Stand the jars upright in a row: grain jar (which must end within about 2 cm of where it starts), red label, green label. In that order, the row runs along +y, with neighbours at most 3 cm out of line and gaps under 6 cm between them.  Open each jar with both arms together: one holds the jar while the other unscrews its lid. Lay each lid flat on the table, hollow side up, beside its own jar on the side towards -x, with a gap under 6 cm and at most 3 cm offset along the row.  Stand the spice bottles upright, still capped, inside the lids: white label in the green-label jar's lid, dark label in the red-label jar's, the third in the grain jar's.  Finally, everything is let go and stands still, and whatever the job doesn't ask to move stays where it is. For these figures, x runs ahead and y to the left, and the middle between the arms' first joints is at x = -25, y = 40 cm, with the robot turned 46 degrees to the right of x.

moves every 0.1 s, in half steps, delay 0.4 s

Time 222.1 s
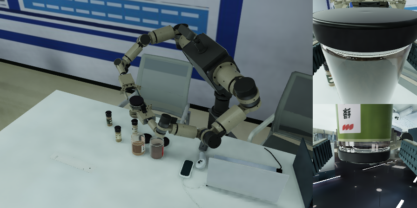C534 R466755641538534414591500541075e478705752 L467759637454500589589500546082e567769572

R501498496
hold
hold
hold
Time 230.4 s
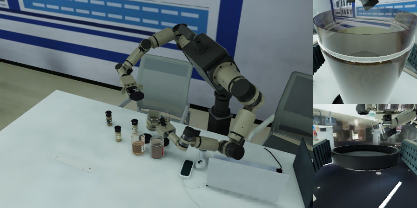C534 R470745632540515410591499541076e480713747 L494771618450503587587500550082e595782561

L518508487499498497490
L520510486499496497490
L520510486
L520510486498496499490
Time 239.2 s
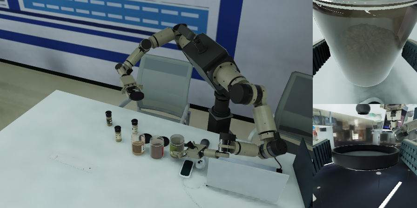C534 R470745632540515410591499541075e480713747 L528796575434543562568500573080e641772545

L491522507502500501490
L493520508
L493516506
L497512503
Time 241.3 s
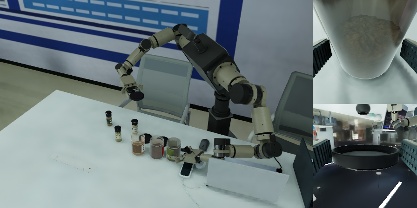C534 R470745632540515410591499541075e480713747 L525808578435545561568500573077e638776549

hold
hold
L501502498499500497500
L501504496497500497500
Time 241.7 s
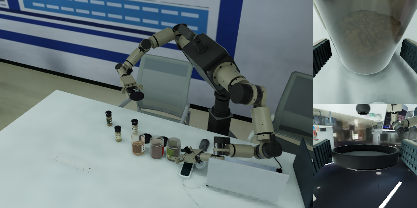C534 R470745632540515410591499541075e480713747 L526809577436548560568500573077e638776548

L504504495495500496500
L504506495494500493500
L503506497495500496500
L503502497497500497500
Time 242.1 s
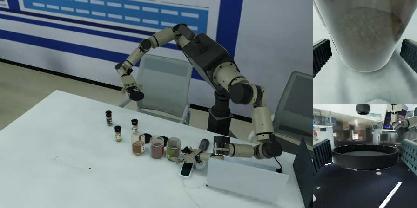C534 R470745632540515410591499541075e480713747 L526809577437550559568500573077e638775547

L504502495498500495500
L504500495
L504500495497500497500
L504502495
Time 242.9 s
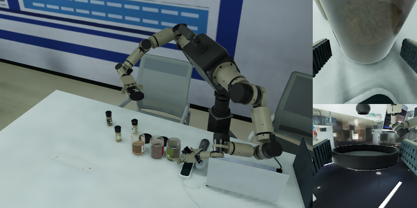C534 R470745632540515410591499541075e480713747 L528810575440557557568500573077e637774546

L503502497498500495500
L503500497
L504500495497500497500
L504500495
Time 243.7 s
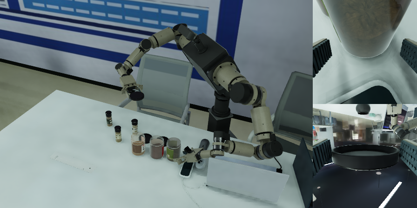C534 R470745632540515410591499541075e480713747 L529810574442560555569500573077e637773544

hold
hold
L503490497
L507478494
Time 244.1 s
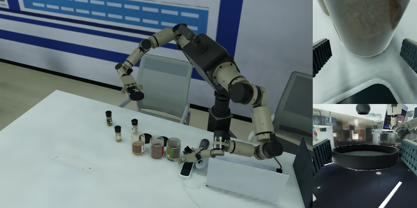C534 R470745632540515410591499541075e480713747 L530810574442561554569500573077e637773544

L505474493
L505474493
L507474492
L507474492
L504482495
L501480496
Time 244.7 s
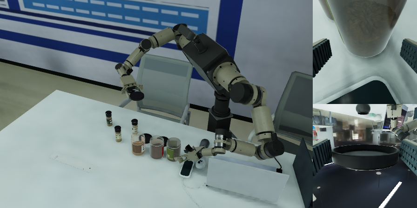C534 R470745632540515410591499541075e480713747 L531806573442561554569500573077e638771542

L501474498
L501472496
L503474497
L503474497
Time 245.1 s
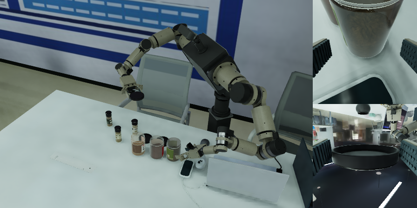C534 R470745632540515410591499541075e480713747 L532801571442561554569500573077e638769541

L501472496
L501478498
L500492500
hold
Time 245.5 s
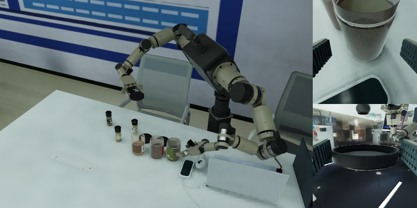C534 R470745632540515410591499541075e480713747 L533795571442561554569500573077e638767539

hold
hold
L490486505504498500500e483510504
L470450519522492499500e450532520
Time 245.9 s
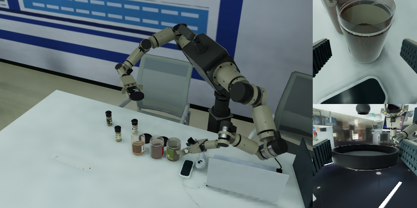C534 R470745632540515410591499541075e480713747 L533792571442561554569500573077e636767538

L451412533539488499500e414552541
L449392541549488499500e389556557
L459394540552490498500e388546565
L476412536546494496500e402532562
L488448521529498496500e440514540
L495480509511500500500e478504513
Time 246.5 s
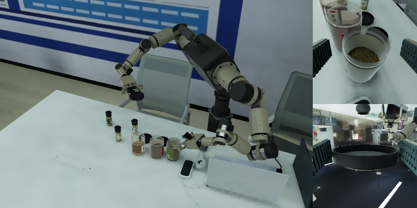C534 R470745632540515410591499541075e480713747 L526779576440550562563483575077e624774544

L497496501
hold
hold
hold
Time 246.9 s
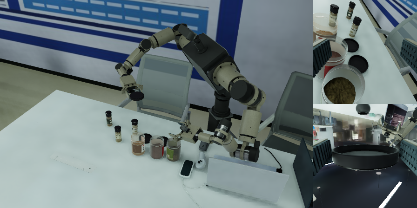C534 R470745632540515410591499541075e480713747 L522764582438533571560461570077e607780554

L491494497505496498500e492500505
L463482490519490494500e464502516
L433468486536484490500e432500534
L409458492550482480500e405492550
L396454510561486474500e388478561
L390452538568494468500e378466574
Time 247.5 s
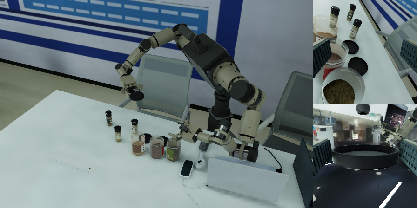C534 R470745632540515410591499541075e480713747 L518762581436529571556455569077e601780557

L398454573566506461500e383450578
L412452606560516458500e395440581
L429456627550524457500e411436580
L453462627538528461500e432438568
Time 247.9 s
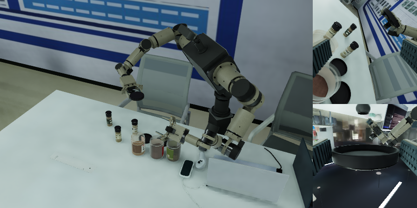C534 R470745632540515410591499541075e480713747 L498754581432513572538423551077e584777567

L475468608526524469500e454452555
L489480569513514481500e477472534
L497492526504506495500e493490512
L500498504
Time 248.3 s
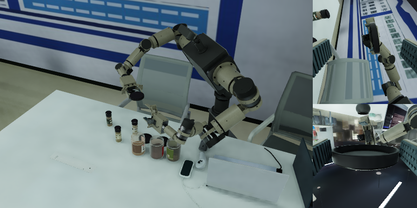C534 R470745632540515410591499541075e480713747 L481746604444502583511401509077e563765584

hold
hold
hold
L495500507500500500490
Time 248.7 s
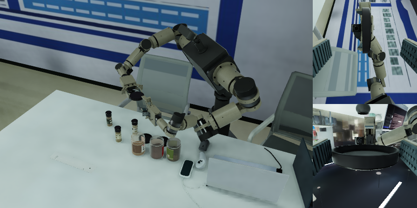C534 R470745632540515410591499541074e480713747 L478742616452500588500400500077e558759590

L493500514
L493500514500500500468
L493500512500500500474
L495500513500500500483
L495500513
L494500511
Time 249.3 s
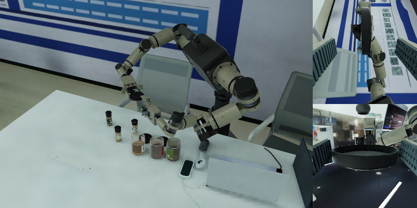C534 R470745632540515410591499541074e480713747 L477742618452500588500400500064e557759591

L495500509
L497500507
L497500507
L498500506
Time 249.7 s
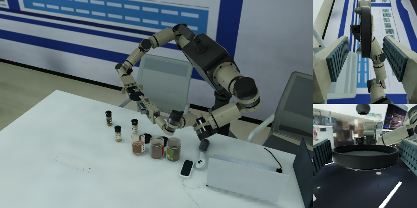C534 R470745632540515410591499541074e480713747 L476742620452500588500400500042e557759593

L498500506
L496500505
L498500506
L499500504
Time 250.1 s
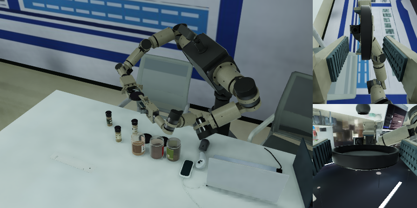C534 R470745632540515410591499541074e480713747 L475742622452500588500400500042e557759594

L497500503
L498500506
hold
L499500502
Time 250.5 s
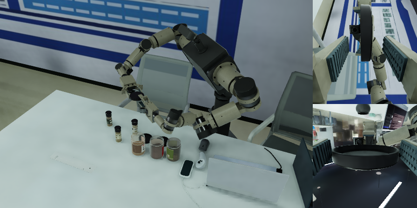C534 R470745632540515410591499541074e480713747 L475742623452500588500400500042e557759594

L497500503
L497500503
L499500504
L498500506
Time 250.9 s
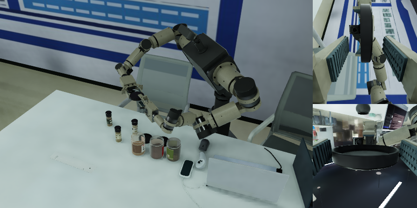C534 R470745632540515410591499541074e480713747 L474742624452500588500400500042e557759595

L498500506
L499500504
Le505506493
Le505508493
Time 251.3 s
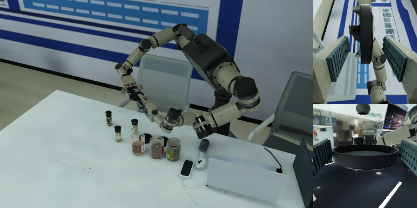C534 R470745632540515410591499541074e480713747 L474742624452500588500400500042e557759595

L500502500498500499460
L500500500500500500460
L500500500500500500471
L500502500500500500489
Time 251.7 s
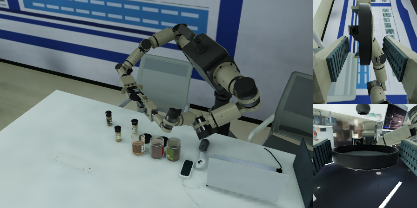C534 R470745632540515410591499541074e480713747 L474742625452500588500400500042e557759595

L500500500500500500489
L500500500500500500489
hold
hold
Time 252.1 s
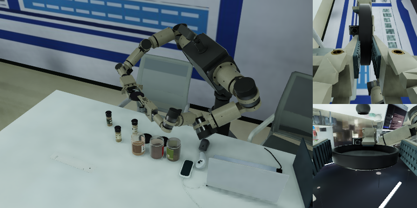C534 R470745632540515410591500541074e480713747 L474742625452500588500400500012e557759595

hold
hold
R500500500500500500514
hold
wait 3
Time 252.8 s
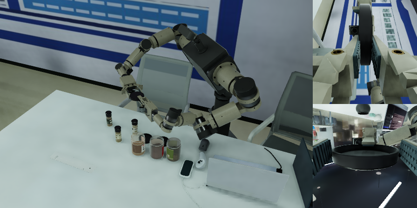C534 R470745632540515410591500541074e480712748 L474742625452500588500400500012e558759595

R497500509
R494500517
R490500520
R490500520
R491500518
R493500512
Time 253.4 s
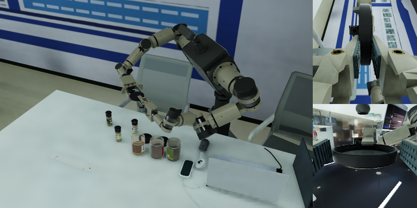C534 R469745633540515410591499541075e480712748 L474742625452500588500400500012e558760595

R494490511
R493480512
R493476512
R493476512
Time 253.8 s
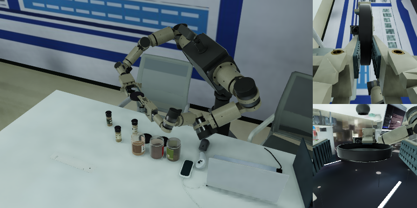C534 R467745637540515410591499541075e478710752 L474742625452500588500400500012e558760595

R493478514
R494478515
R497484509
R497494503
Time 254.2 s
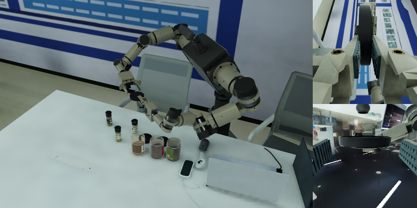C534 R466741639540515410591499541075e477707754 L474742625452500588500400500012e558760595

hold
hold
hold
hold
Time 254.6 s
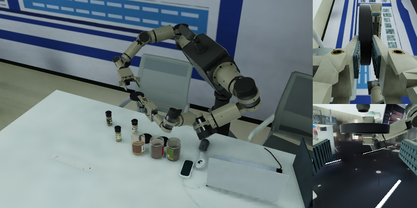C534 R465737642540515410591500541075e476703756 L474742625452500588500400500012e558760594

L501500498497500501490e501500498
L500502489493498506490e502504494
L499502478488494515490e504508489
L502504471482494521490e508512484
L505506463475494527490e509514476
L507508458468492533490e514518473
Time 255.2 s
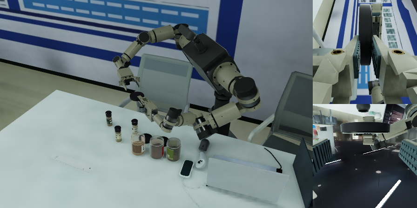C534 R465737642540515410591500541075e476703756 L474742624452501588502400502012e558760593

L510510457463492535490e518520468
L512512455459494540490e520522463
L518514458454496543490e524522460
L524518460450500543490e527522457
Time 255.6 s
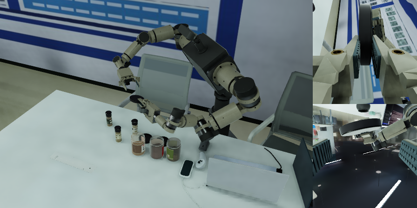C534 R465737642540515410591500541075e476703756 L474743618447505585519404518012e560762590

L528520466445504544490e529520455
L533524474443506545490e534522455
L539530482443512545490e538522455
L543538488442516542490e542520451
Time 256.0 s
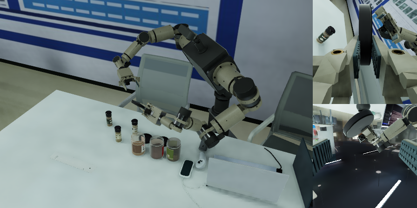C534 R465737642540515410591500541075e476703756 L478745608441514580547426548012e564767582

L547544494440520540490e544518450
L551550500439524537490e545514453
L555554506442528536490e546514455
L560558510446530531490e548512456
